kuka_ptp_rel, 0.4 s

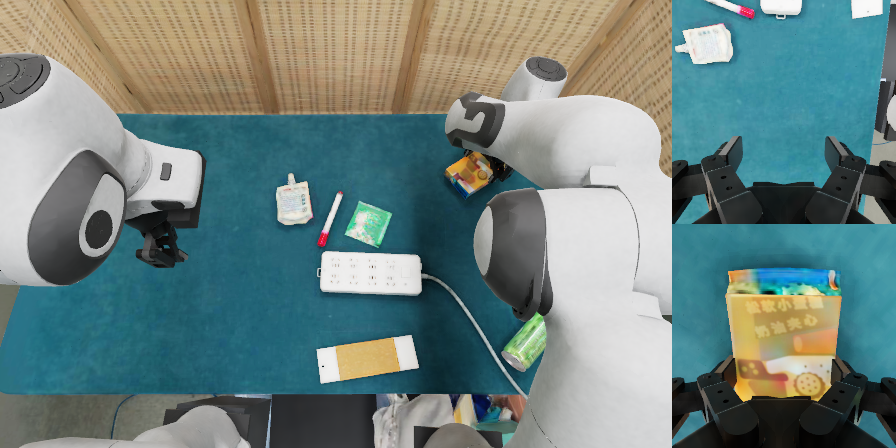R joints 6 40 -15 -102 14 141 -10, 652 -331 32, 0 -1 -100, -78 -62 0, 77. L joints 0 -41 0 -153 -2 113 42, 335 245 313, 2 -2 -100, -100 -7 -2, 72. Camera 146 -6 854, 37 3 -93, 7 -100 0

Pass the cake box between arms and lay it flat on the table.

R: PTP_REL {A1 2.37, A2 -12.79, A3 0.83, A4 -8.76, A5 3.26, A6 -5.32, A7 4.99}
R: GRIP(36.8)
L: GRIP(72.0)
